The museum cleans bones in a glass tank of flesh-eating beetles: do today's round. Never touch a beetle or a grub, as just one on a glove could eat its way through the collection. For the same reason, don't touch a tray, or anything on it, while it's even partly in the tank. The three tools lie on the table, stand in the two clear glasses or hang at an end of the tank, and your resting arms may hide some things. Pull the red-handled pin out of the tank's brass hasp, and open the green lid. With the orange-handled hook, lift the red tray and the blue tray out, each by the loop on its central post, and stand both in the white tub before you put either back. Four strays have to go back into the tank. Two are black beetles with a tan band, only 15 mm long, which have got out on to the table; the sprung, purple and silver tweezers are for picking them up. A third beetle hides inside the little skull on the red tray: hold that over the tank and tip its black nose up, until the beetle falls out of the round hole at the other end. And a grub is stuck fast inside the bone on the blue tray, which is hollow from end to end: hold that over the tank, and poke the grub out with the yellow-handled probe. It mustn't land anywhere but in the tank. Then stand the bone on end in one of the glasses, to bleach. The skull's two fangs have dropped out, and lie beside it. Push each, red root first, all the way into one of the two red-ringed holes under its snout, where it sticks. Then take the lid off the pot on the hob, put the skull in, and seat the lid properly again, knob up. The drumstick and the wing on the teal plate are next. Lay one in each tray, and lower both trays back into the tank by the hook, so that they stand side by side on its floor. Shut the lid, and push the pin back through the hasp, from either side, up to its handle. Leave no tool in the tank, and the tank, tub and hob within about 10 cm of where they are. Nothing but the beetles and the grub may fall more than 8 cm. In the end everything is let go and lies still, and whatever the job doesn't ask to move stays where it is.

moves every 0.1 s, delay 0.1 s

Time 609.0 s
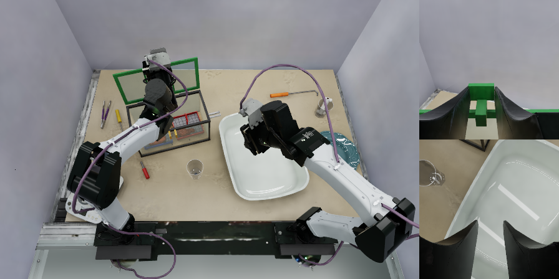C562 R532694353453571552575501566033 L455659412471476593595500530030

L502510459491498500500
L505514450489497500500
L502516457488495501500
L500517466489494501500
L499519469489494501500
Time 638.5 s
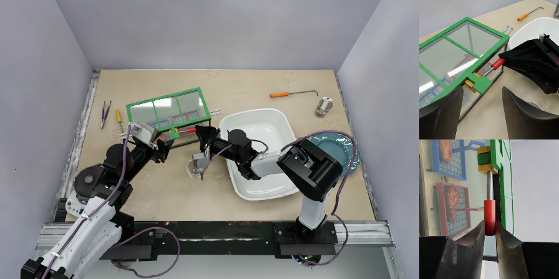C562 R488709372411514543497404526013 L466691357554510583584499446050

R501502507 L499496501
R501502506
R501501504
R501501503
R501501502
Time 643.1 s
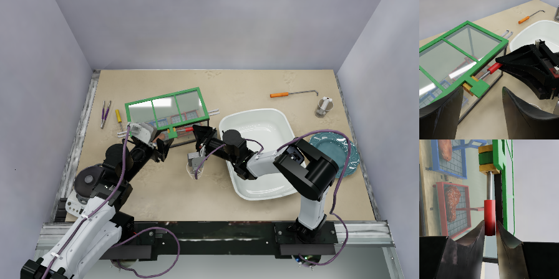C562 R485710372413516546497404526013 L466690357554509584584500446050

R500500499500498500490
R506501504500500500490
R505500503
R503501502500499500490
R503501502
R503500502
R504500502
R504500502
R504500502
R504500502
R504500502
R503500501
R502500500
hold
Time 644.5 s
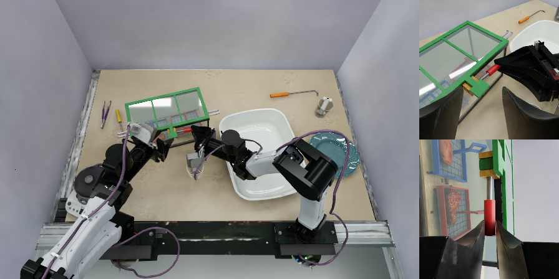C562 R484710372412516545496403526013 L466690357554509584584500446050

hold
hold
hold
hold
hold
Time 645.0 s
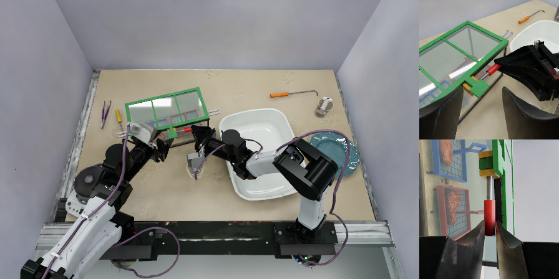C562 R484710372412515545496404526013 L466690357554509584584500446050

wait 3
R496501498
R492502497499500499490
R488502497
R486502498499499499490
R482502498
R480502497
R479502497499498499490
R480503497
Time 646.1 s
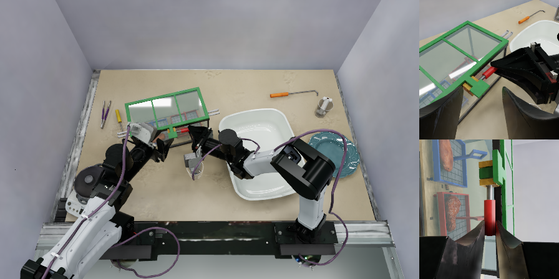C562 R481710372411516543496404526013 L466690357554509584584500446050

R484501499500499500490
R487499500
R491499501
R492500501
R493500501
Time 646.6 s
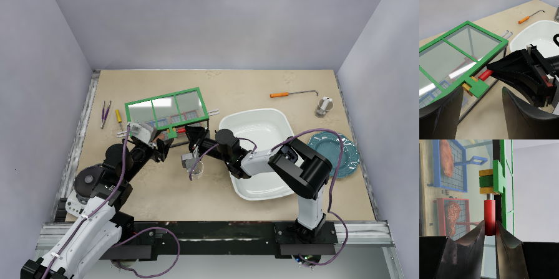C562 R478710371411516542495404526013 L466690357554509584584500446050

R493500501
R494500501
R494500501
R494499501
R494500501
R494500501
R494500501
R494500501
R494499501
R495500501
R497500501
R499500502
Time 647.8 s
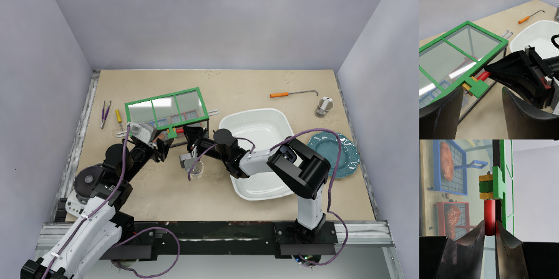C562 R477709371410516541495404526013 L466690357554509584584500446050

R499500502
R499500502
R499500502
R499500502
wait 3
R500500501500501500527
R500500501500501500527
R500500501500500500524
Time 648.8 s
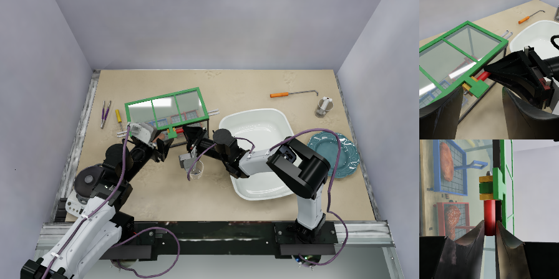C562 R476710371410516541495404526025 L466690357554509584584500446050

R502498503
R503498503
R503498503
R503498503
R514492498501501502500
R525486493502502503500
R532485488503500502500
